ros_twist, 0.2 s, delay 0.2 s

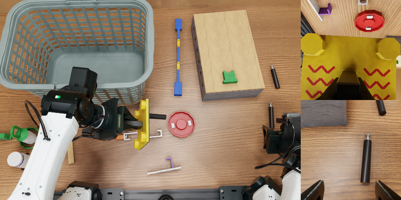R 210 -339 70, 74 1 -68, 1 -100 -1, 54. L 197 104 209, -3 -70 -71, 100 1 -5, 17. Camera 21 35 895, 34 3 -94, -2 -100 -4

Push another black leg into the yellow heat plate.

right_twist: {linear: {x: 0.019, y: -0.009, z: -0.010}, angular: {x: -0.01, y: -0.03, z: -0.01}}
right_gripper: {position: 0.055}
left_twist: {linear: {x: 0.000, y: 0.000, z: 0.000}, angular: {x: 0.00, y: 0.00, z: 0.00}}
left_gripper: {position: 0.000}
